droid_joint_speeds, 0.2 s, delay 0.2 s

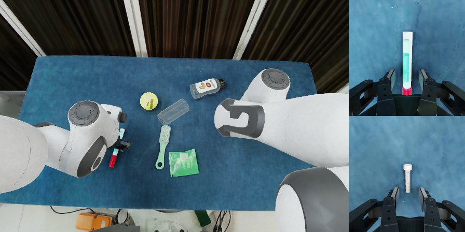R joints 9 21 -6 -137 6 158 154, 502 -231 30, 1 0 -100, 36 93 1, 34. L joints 15 8 -18 -160 14 168 -53, 372 213 31, 1 0 -100, -13 -99 0, 42. Camera 181 -6 873, 36 2 -93, 8 -100 1

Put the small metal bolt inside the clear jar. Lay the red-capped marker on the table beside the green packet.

[0.02, 0.00, -0.02, 0.00, 0.02, 0.00, -0.02, 0.60, -0.05, -0.01, 0.04, 0.00, -0.04, 0.00, 0.02, 0.51]
